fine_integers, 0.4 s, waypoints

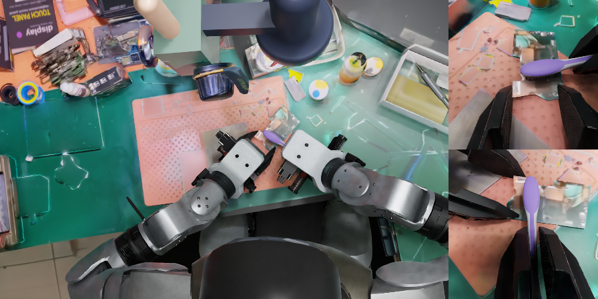R 180 -13 19, 38 60 -70, 83 -56 -2, 7. L 190 30 12, 60 -54 -59, -68 -73 -2, 35. Camera 154 -12 865, 3 13 -99, 0 -99 -13
18032,-1302,1916,-22931,-12120,-9438,722,19050,2980,1201,23639,-9505,12198,3483

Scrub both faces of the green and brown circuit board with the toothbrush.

18767,-1879,2038,-22873,-12118,-9423,0,19050,2980,1207,23635,-9514,12202,0
